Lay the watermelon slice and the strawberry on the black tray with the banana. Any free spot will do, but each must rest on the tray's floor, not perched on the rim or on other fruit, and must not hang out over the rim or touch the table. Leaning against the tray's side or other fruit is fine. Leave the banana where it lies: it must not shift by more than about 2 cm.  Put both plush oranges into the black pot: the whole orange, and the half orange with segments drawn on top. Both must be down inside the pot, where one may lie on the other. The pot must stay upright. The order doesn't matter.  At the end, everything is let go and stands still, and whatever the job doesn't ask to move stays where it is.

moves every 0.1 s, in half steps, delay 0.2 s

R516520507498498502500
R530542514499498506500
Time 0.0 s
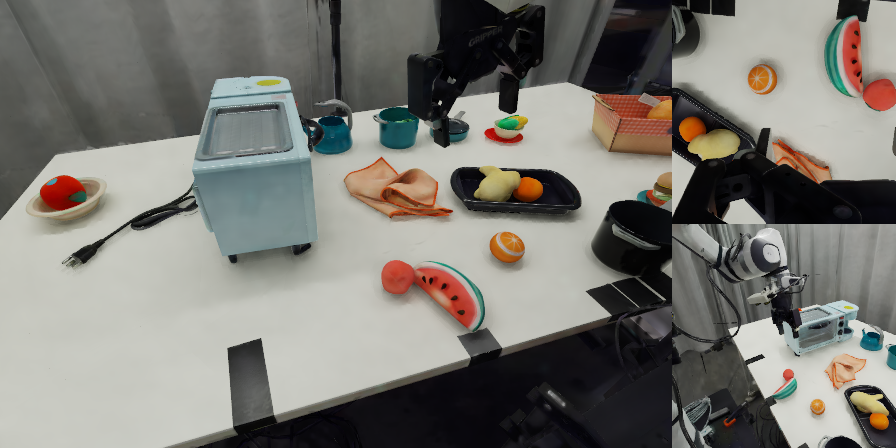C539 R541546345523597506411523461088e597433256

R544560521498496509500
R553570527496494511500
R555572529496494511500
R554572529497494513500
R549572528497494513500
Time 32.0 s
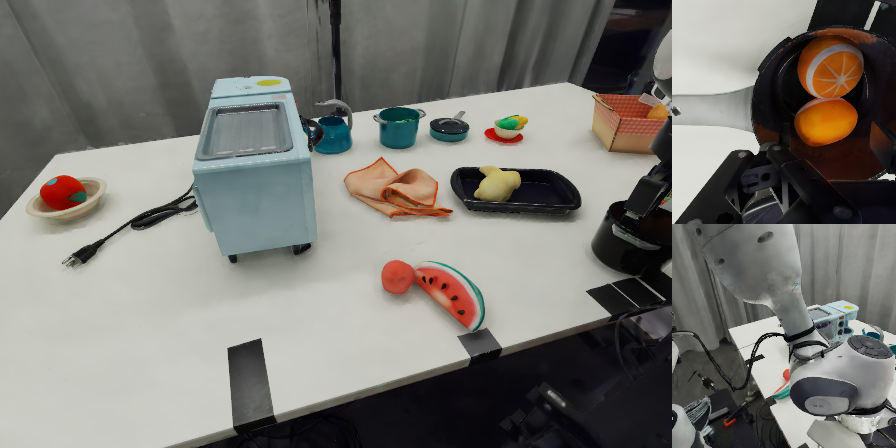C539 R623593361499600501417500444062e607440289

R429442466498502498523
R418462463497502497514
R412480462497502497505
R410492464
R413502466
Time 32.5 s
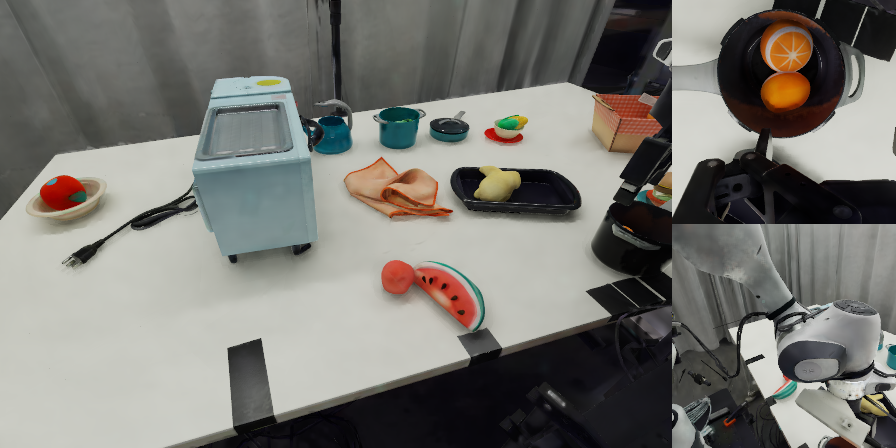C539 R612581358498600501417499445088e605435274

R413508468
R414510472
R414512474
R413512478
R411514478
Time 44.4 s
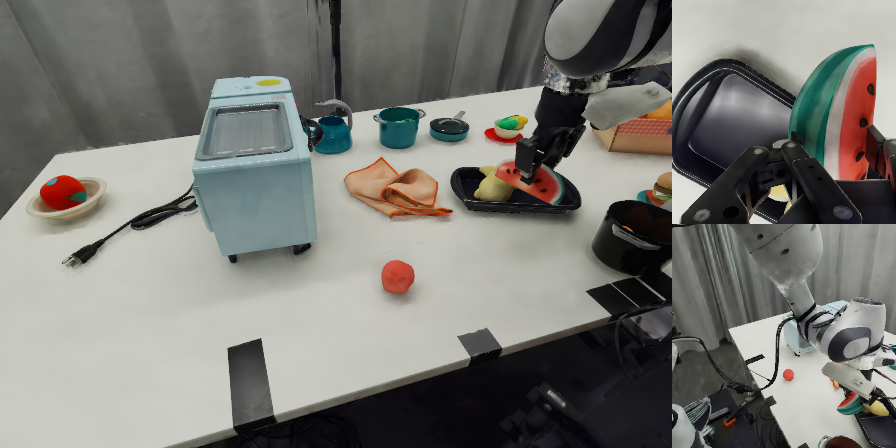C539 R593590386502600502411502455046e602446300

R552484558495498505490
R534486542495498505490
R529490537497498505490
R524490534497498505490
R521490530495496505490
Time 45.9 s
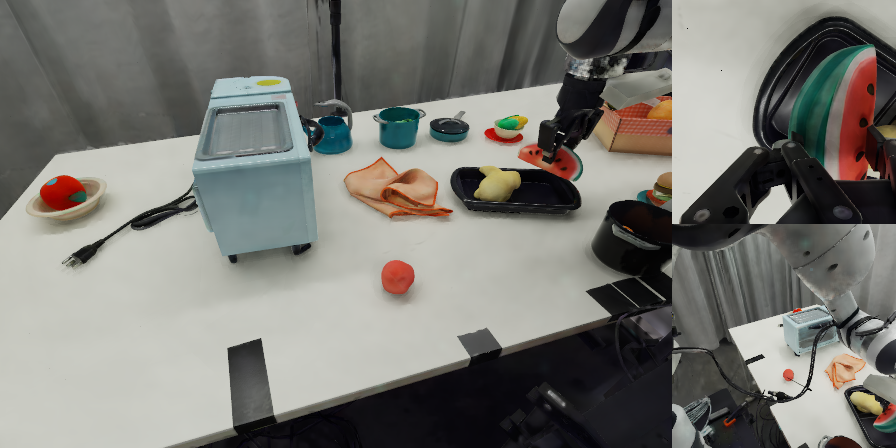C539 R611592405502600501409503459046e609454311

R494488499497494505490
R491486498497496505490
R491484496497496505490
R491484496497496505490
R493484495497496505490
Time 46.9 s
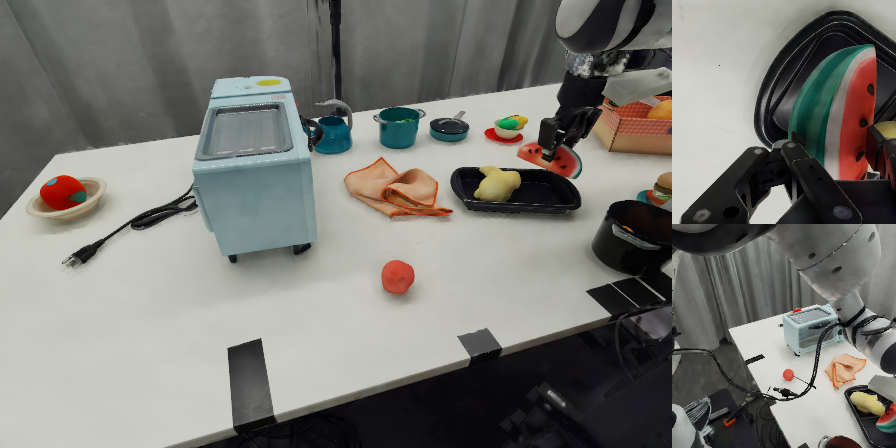C539 R611591406500600500410500457046e609455312

R499498494
R499500494
R501500494
R499500496
R500500498
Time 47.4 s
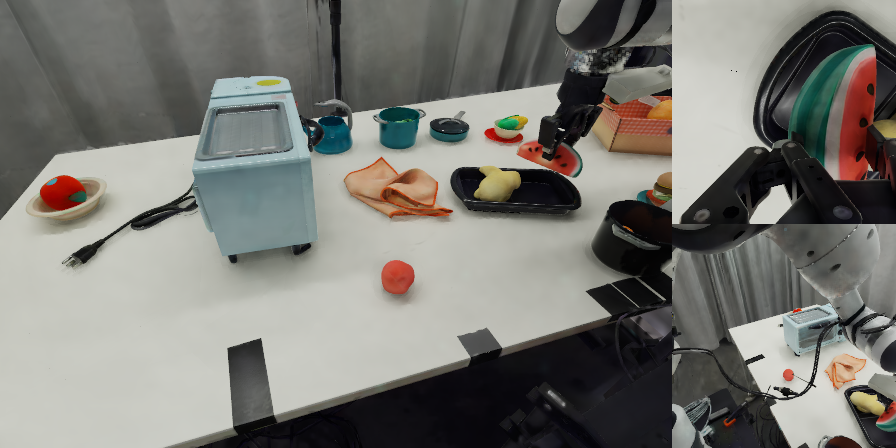C539 R611591406500600499410500457046e609455312

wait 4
R500528502
R500550502
R501552504
R502562510
R503564514
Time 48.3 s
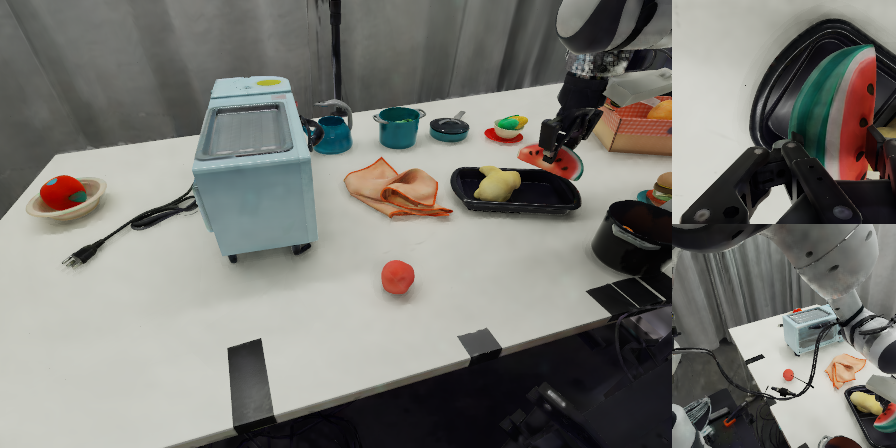C539 R611592404500600498410499457046e609455312

R503562516
R506556517
R506548519
R506542519
R507538521
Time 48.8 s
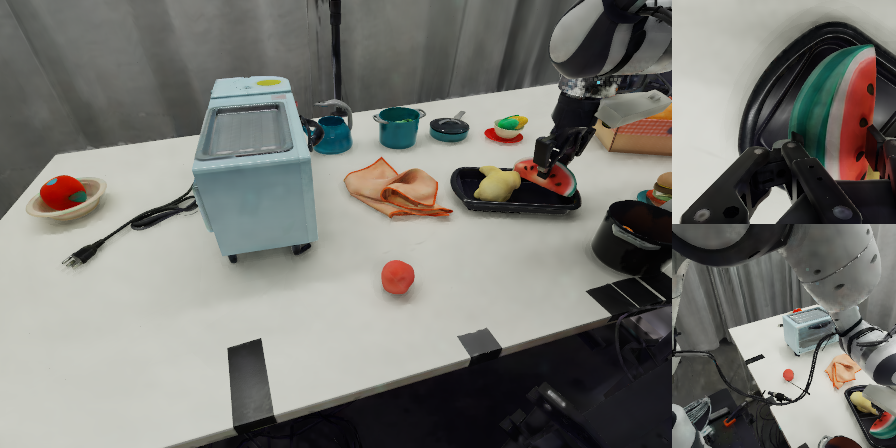C539 R610600403499600498410498457046e609458315

R509534523
R509532523
R509532523
R509532525
R509532525
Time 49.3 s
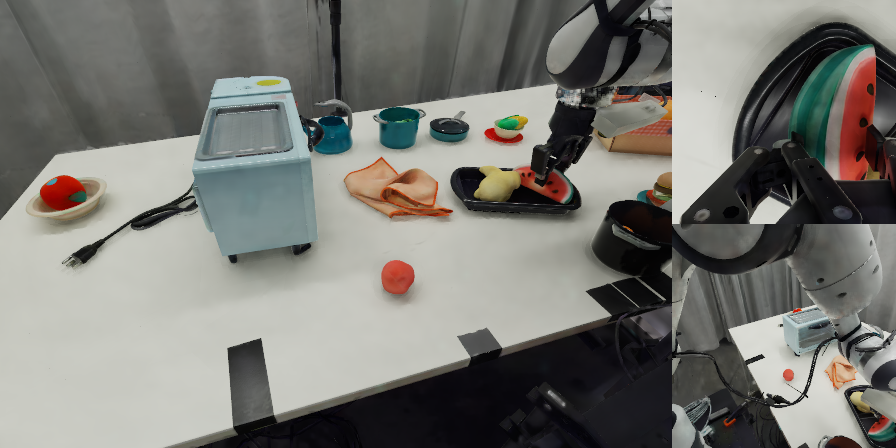C539 R610604403499600498410498457046e610460317

R509528525503502497520
R509524525503502497520
R511522522503502497520
R511520522505502497513
R509520523
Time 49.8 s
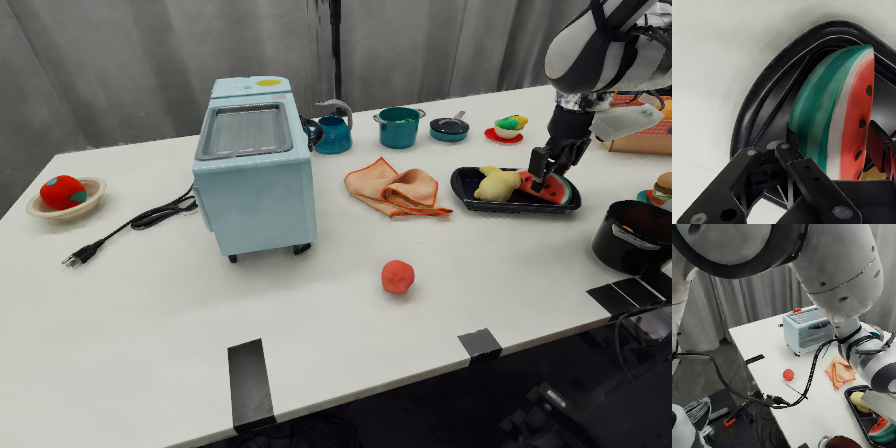C539 R610605403499600498410498457057e610461318

R508520519
R505516513
R502508508
R501502504
R500496500
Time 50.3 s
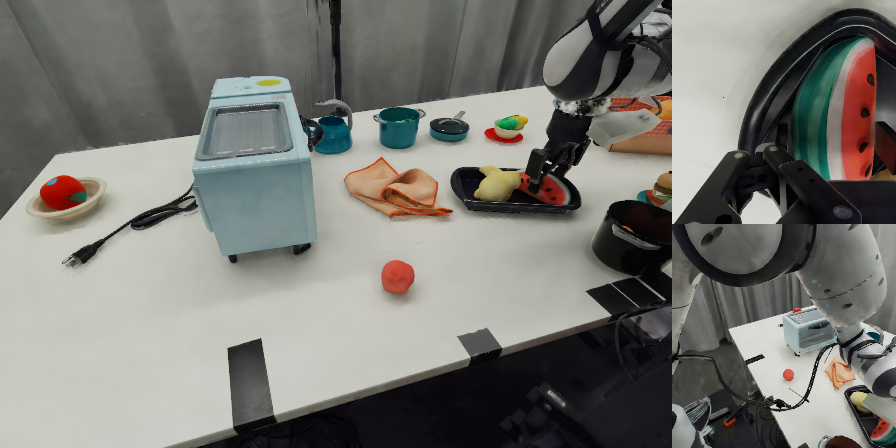C539 R611608405499600500410499457066e610463319

R502494498
R502494498
R501496496
R501496496
R501496496
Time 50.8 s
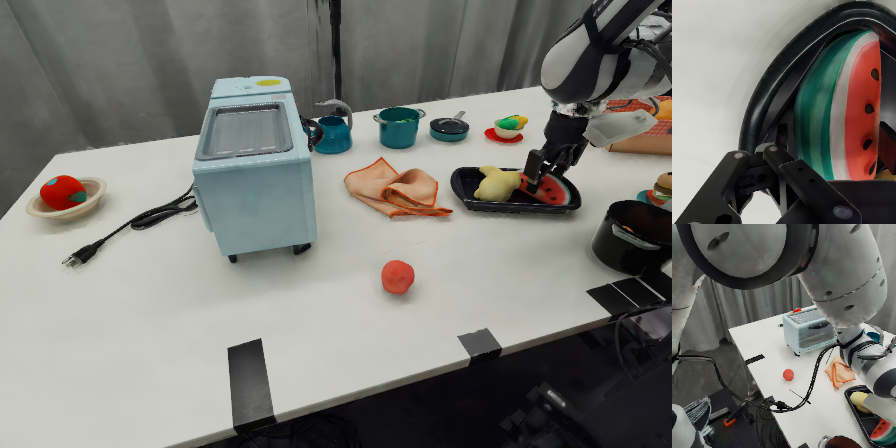C539 R611608406500600500410500457066e610464320

R501496496
R499496496
R499496496
R499496496
R499496496
R499496496
R499496496
R499498494
R499498494
R499500496
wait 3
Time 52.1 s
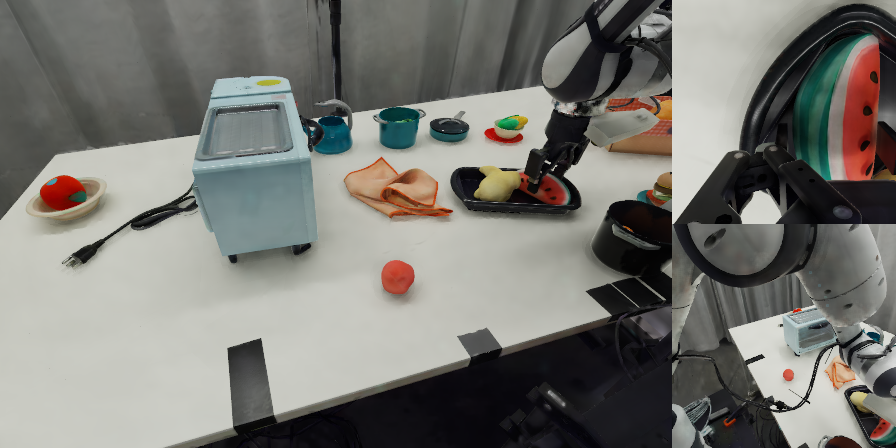C539 R611608406500600500410500457066e610463319

R497472497
R493444495
R473430479
R453426463
R431440446496498501523
R420456436496498501523
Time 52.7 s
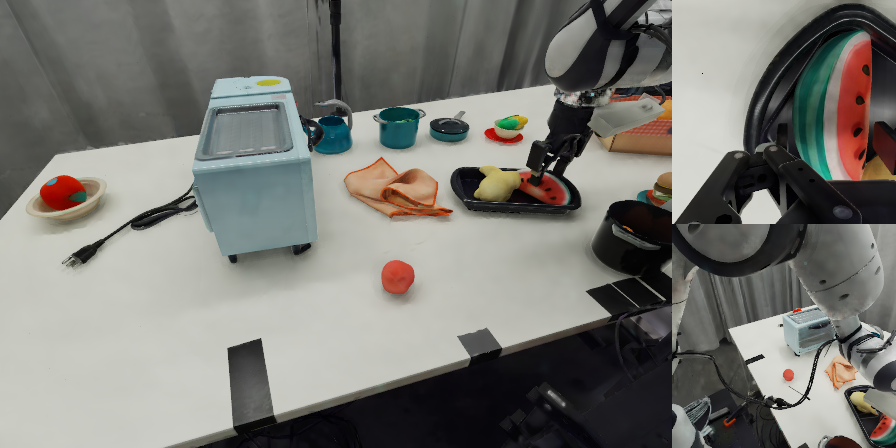C539 R610602406500600502410501457066e609460317

R417470430496498501519
R419480430496498501510
R422484433
R423486439
R422488443
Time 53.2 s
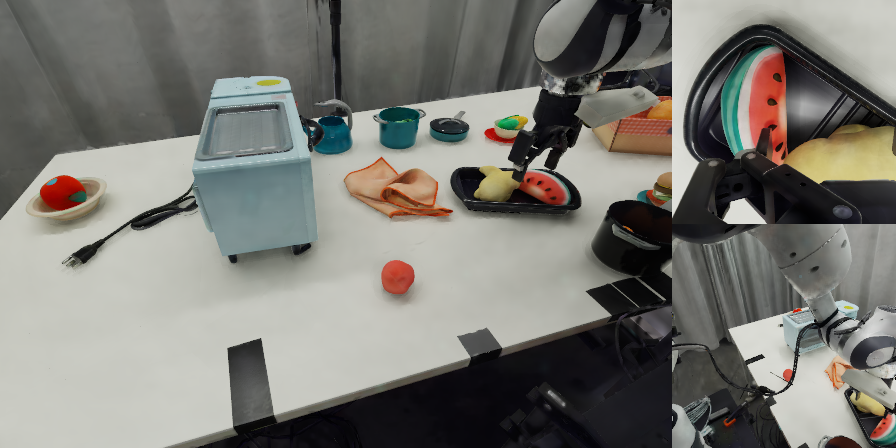C539 R595595395500600500410500456088e604452309

R422490445
R421490446
R421490446
R421490448504498501500
R421488448
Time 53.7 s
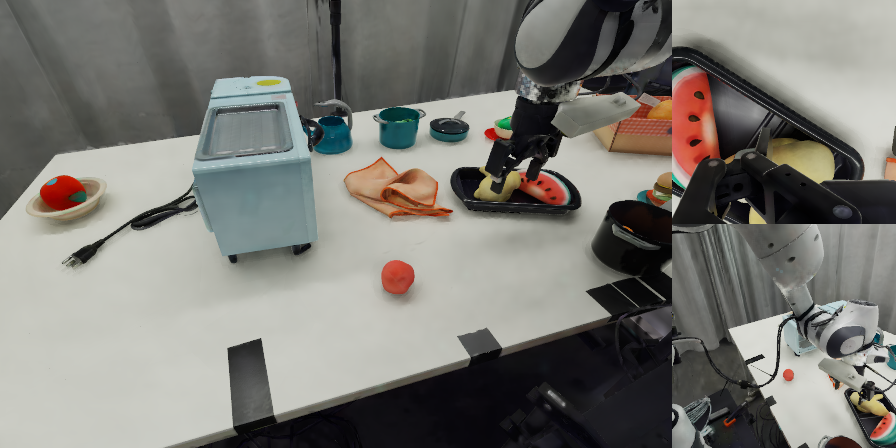C539 R581594384500600498410500456088e599448303

R421488450
R421488450
R421488450
R419490450
R419490450502498502500
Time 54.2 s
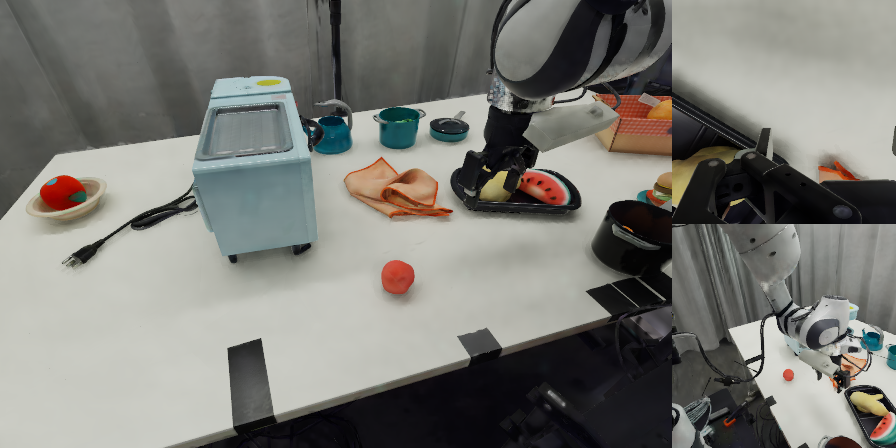C539 R566593373501600499411500455088e594445297

R420490452
R420490452
R420490454
R418490452
R418490452
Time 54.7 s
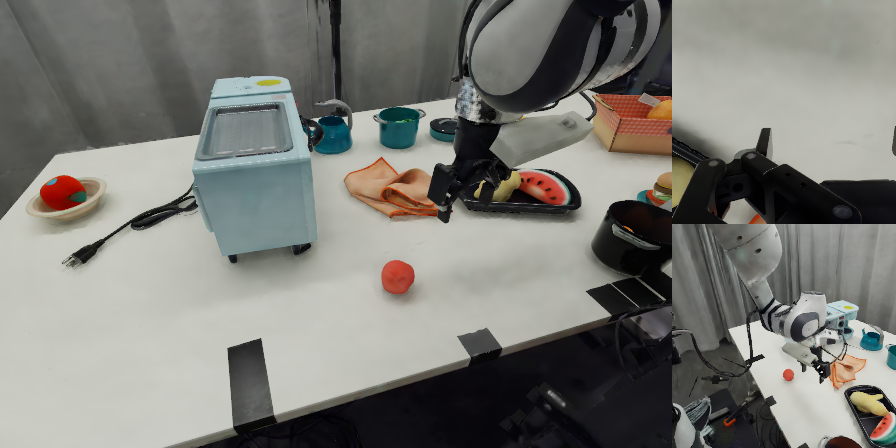C539 R551592362501600498411500454088e590443293

R416490453502498502500
R418492454
R440494470
R447496473
R454498477
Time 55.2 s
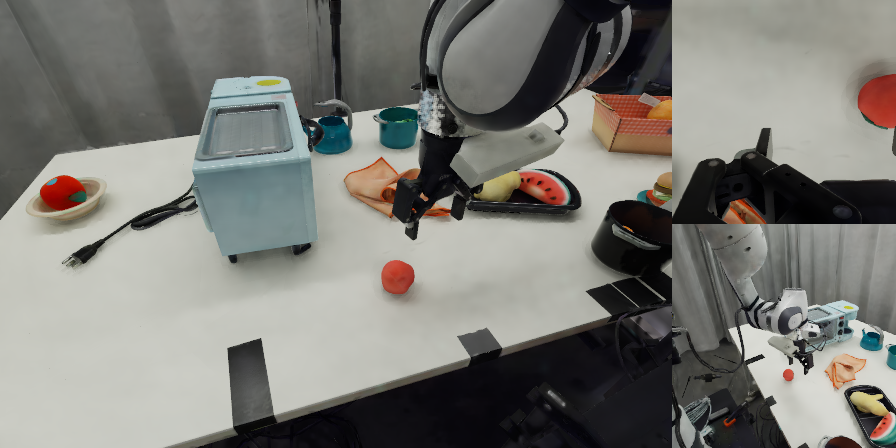C539 R536591352501600499412500453088e586442289

R454498477
R459500482
R464506485
R469510490
R472514494
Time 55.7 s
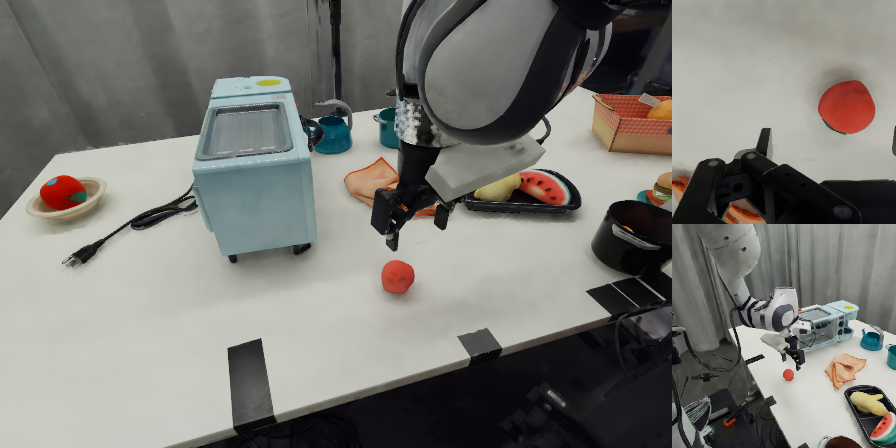C539 R529590346501600499412500452088e584442288

R472516496
R472520496
R471522498
R471524498
R473522500
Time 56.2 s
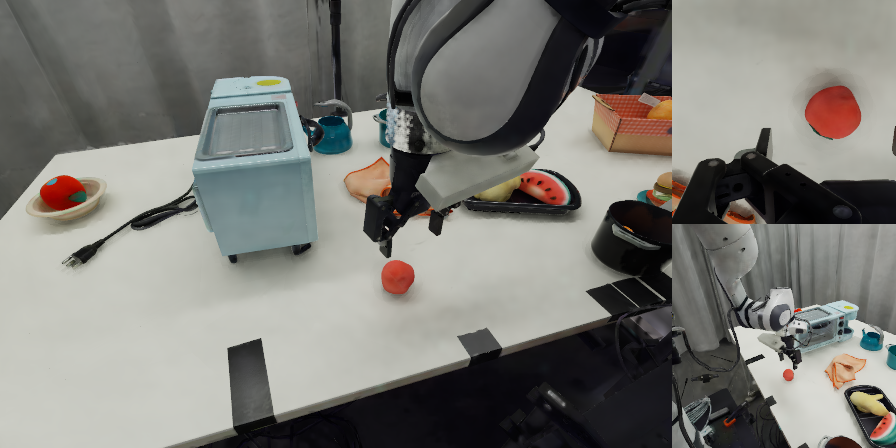C539 R526591344502600500412501452088e583442288

R476518503
R479514507
R480512511
R482512510
R484510510
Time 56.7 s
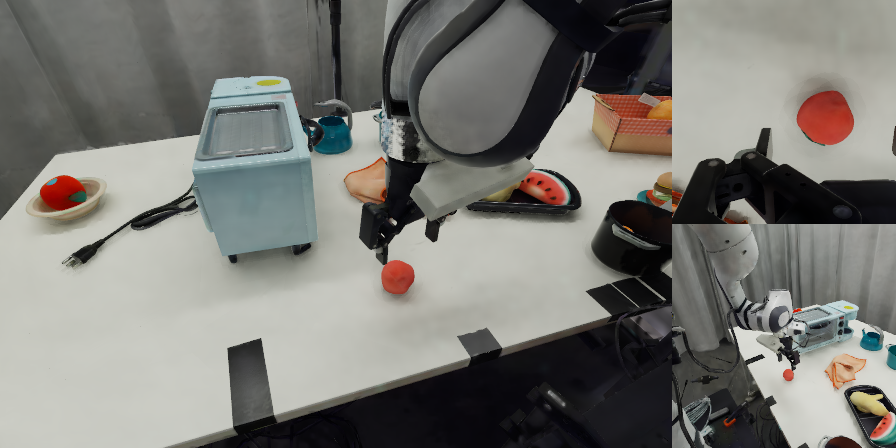C539 R525593343501600500412501453088e582443289

R485508507
R489506506
R493502504
hold
hold
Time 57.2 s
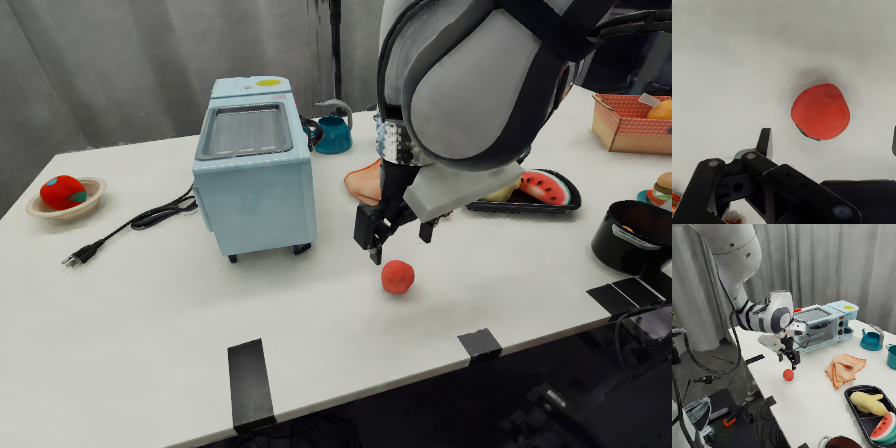C539 R523594344500600500412500453088e581444291

R502496498
R503496497
R503496497
R503496497
R503496497
R503496497
R504496499
R506520499
R506540499
R506546499
R506556501
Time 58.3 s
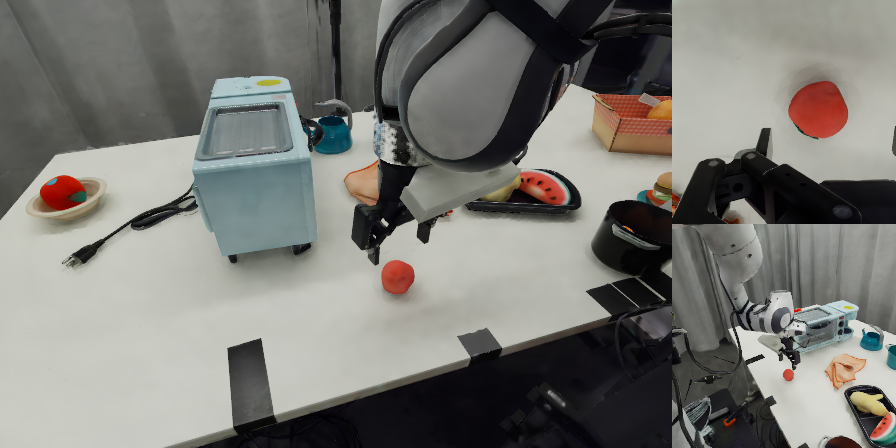C539 R522595344500600500412500453088e581445292

R504556501
R503552503
R499544504
R497538507
R498534509
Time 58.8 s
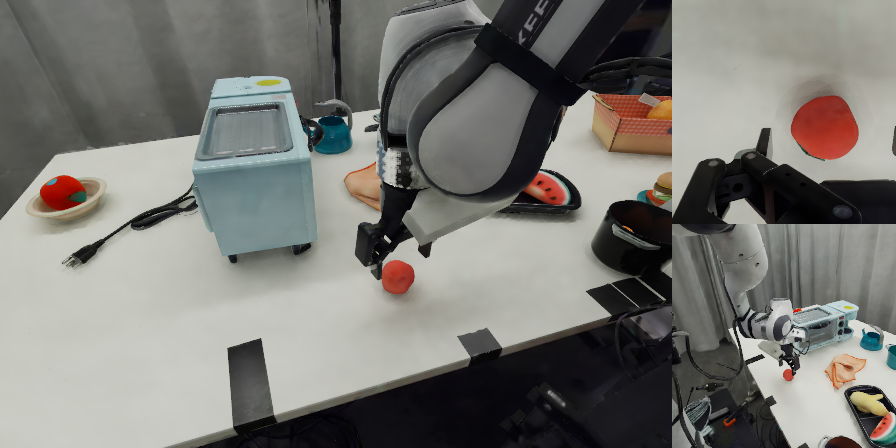C539 R524602343500600499412500453088e579448296

R496532511
R497530513
R497528513
R496526511
R496524511
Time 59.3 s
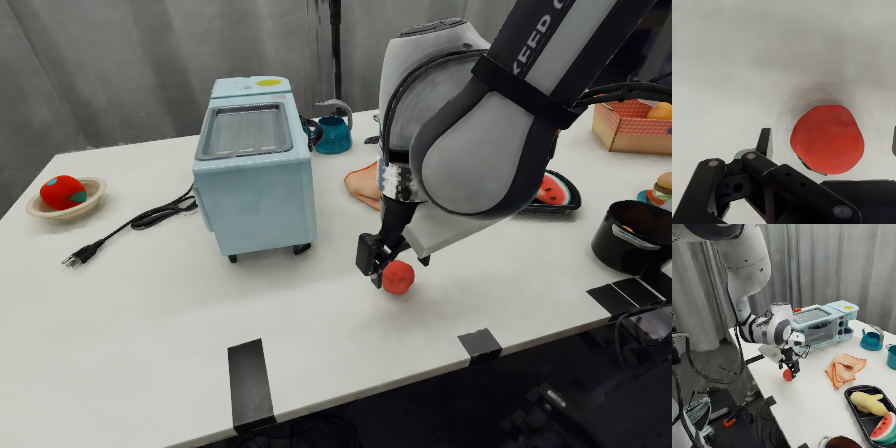C539 R524606342500600499412500453088e577450298

R498520511502498502460
R498516511502498502460
R498514511502500500460
R500512510500500500460
R500512508500500500460
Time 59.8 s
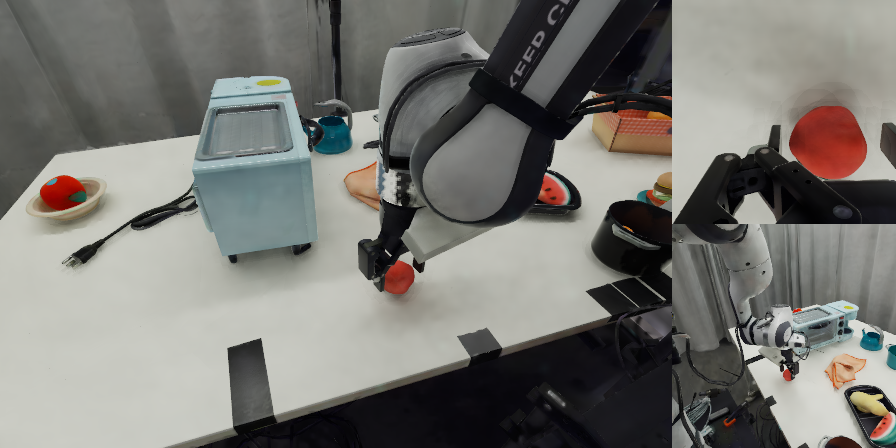C539 R523608342500600500412500452070e576451299

R500512508500500500460
R499510506500500500460
R499508504500500500460
R498504502500500500460
R500504500500500500460
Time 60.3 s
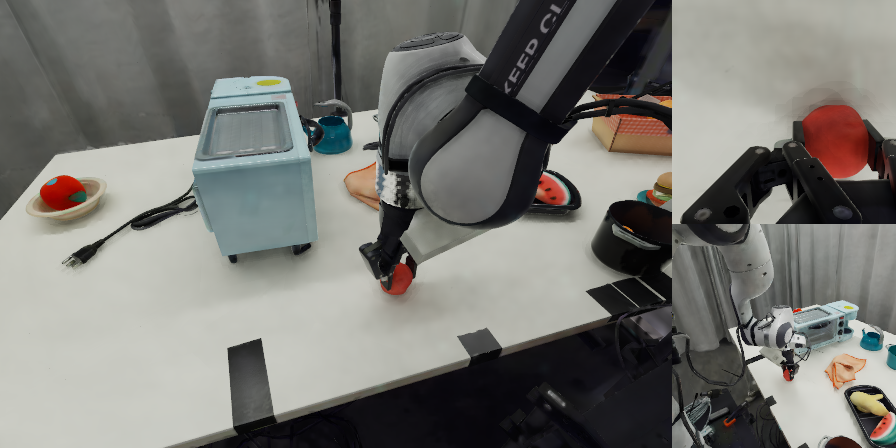C539 R523609343500600500412500452044e576452300

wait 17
R504476501
R509446502
R528430516
R547414527
R569414534
R583420535
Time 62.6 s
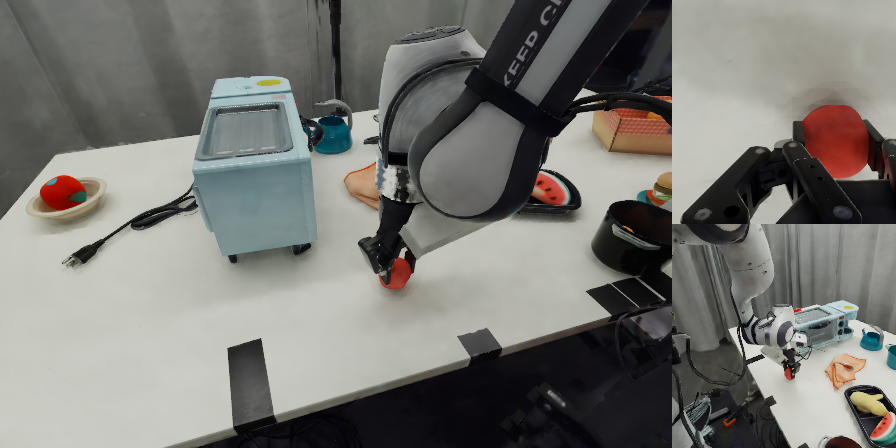C539 R524606346499600501412500453044e577451300

R591432531
R592442527495498497490
R590448525
R588452526
R588454528496498499490
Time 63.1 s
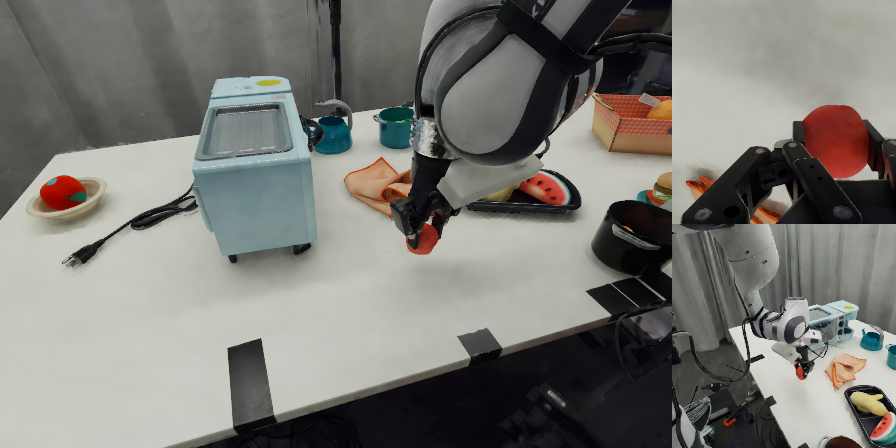C539 R537598357500600502411500454044e585447297

R588456528
R586456530
R587456532496500499490
R583454535
R582454537
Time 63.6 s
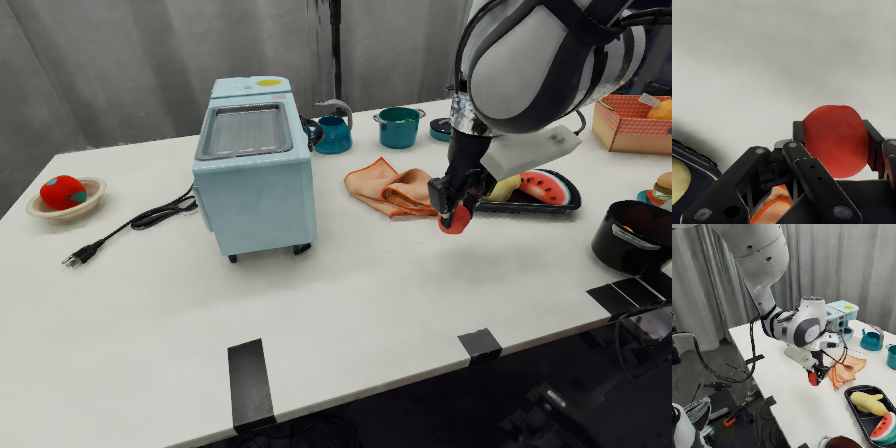C539 R552596367500600502411500455044e591445298

R580454540
R580456540
R578456538
R576458539496498501490
R574460539
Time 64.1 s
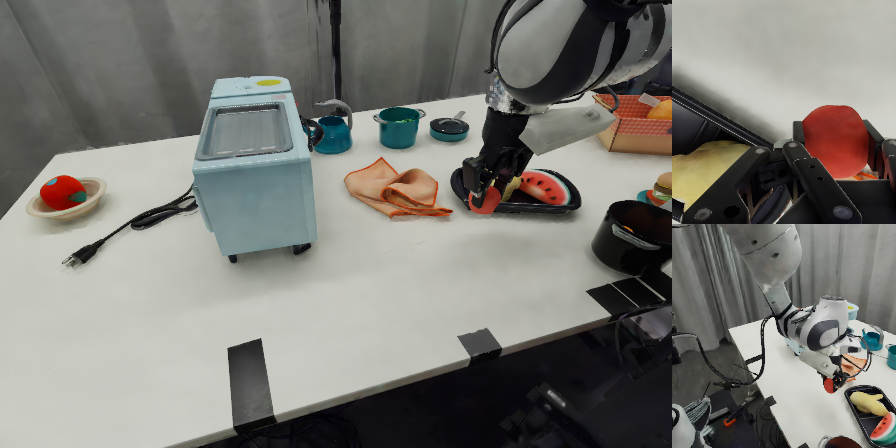C539 R568593377501600502410501456044e595445299

R572462539
R573466541495500503490
R569470542495500503490
R545476529493498504490
R539480526493498506490
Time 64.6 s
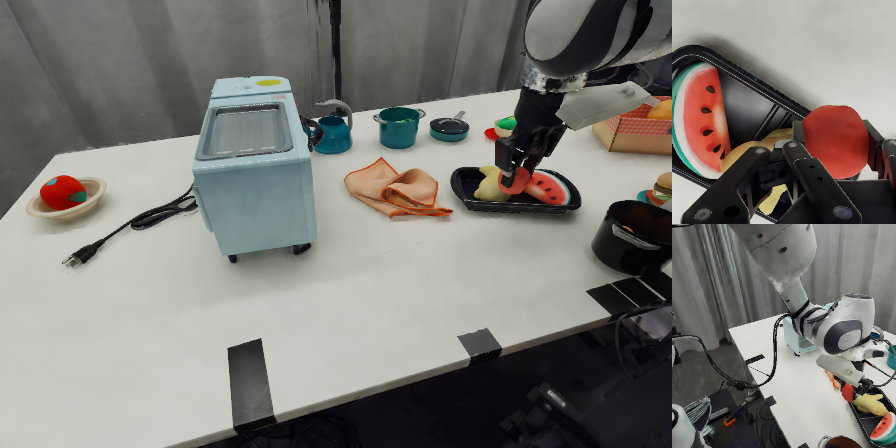C539 R584589386502600503410503457044e600446300

R531482522493498506490
R529482522495498505490
R524482517495496505490
R519486512495496505490
R512490508495496505490
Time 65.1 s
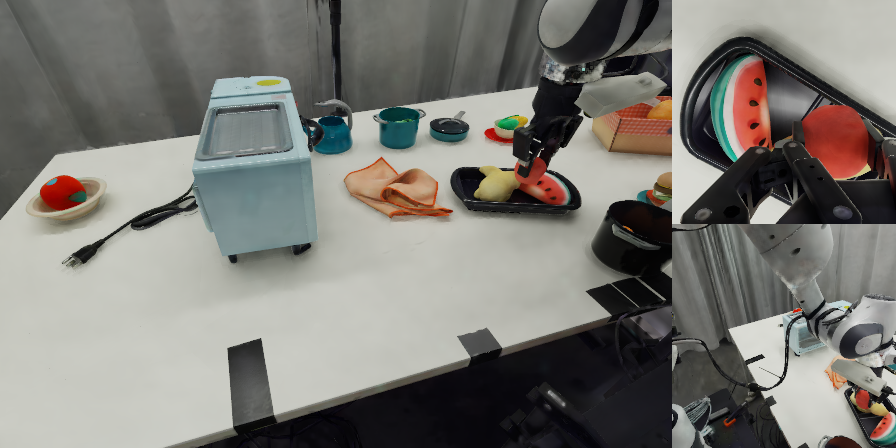C539 R594589393502600502409503458044e603447303

R507492505495498505490
R505492503495498505490
R505492503495498505490
R507490505495496505490
R507490505495496505490
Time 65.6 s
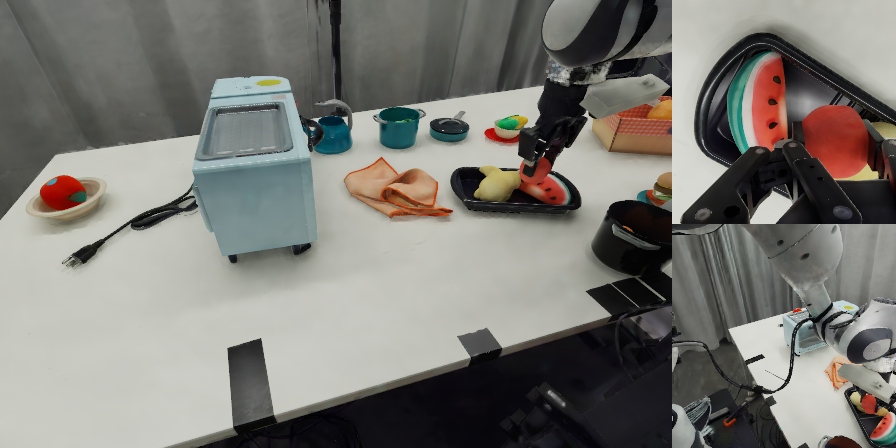C539 R597590395502600502409503459044e604449305

R504486501495496505490
R500484498495496505490
R495480497495496505490
R493478495497498505490
R492478493497498505490
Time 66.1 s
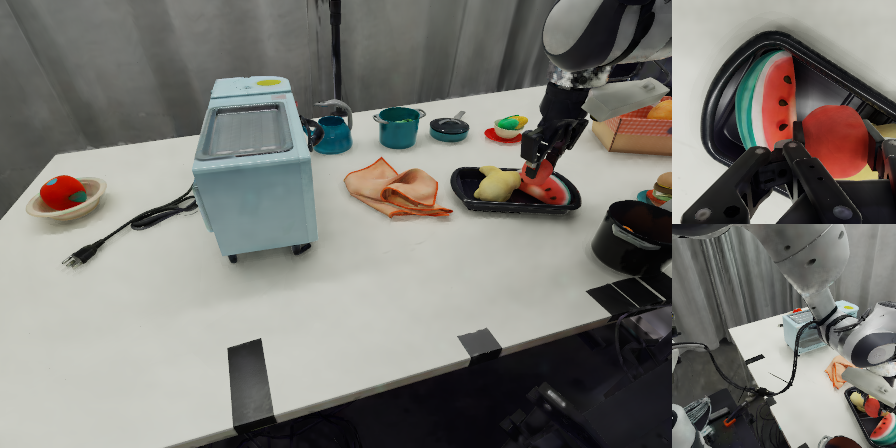C539 R599592397502600502409502458044e605451307

R492478493497498505490
R492478492497498505490
R494480493
R494482493
R496488493
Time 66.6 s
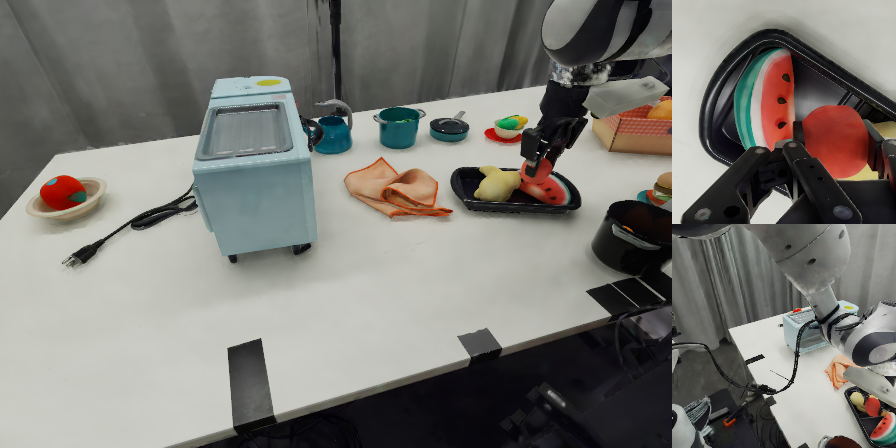C539 R599591397500600500409501458044e605450307

R498494492
R501500494
R501504494
R501504494
hold
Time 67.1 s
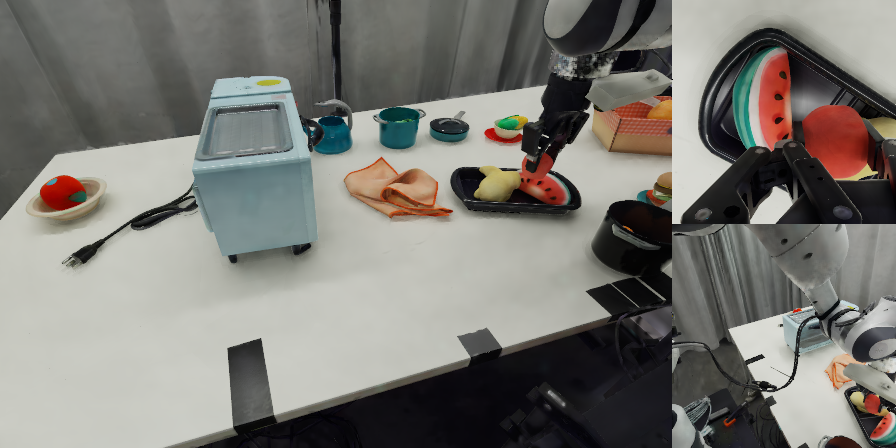C539 R598589396500600500410500457044e605449306

hold
hold
R501498504
hold
hold
hold
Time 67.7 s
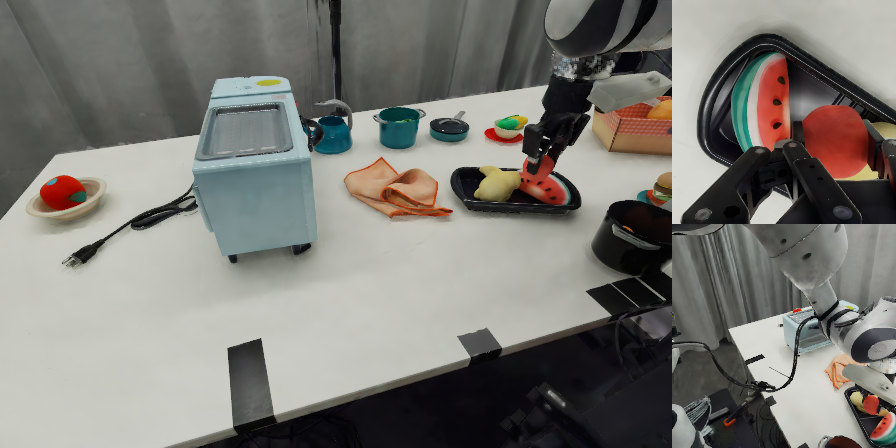C539 R598589396500600500410499457044e605449305

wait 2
R500528500500510500490
R500552498500520500490
R500554498500522498490
R500564502500518498490
R501564506500514498490
R500560510500510498490
